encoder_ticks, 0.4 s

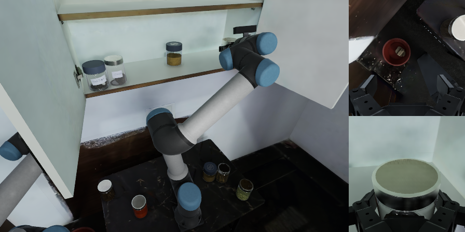R joints -270 -102 60 -67 -21 -72, 360 -635 810, 93 -12 -34, -12 -99 3, 78. L joints -204 -116 115 -89 -90 17, 334 303 320, -1 0 -100, -66 -75 0, 85. Camera -432 -77 1099, 75 -26 -61, -32 -95 0
-1027,889,2734,1286,1804,1229,78,-273,733,3358,1034,1024,2245,85

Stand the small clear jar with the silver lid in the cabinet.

-792,1128,2580,1068,1782,1392,55,-273,733,3358,1034,1024,2245,85
